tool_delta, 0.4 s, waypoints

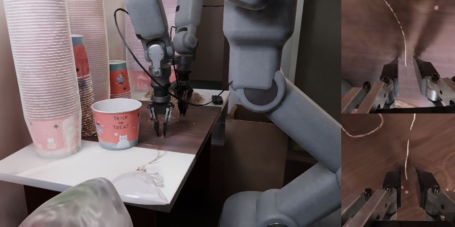R 53 414 1334, 0 100 -1, -69 0 73, 18. L -33 415 1074, 0 100 0, 99 -1 -15, 18. Camera 428, 0 30 95, 100 0 0

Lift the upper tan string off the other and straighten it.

R499501502500499500500 L500500501500500500499
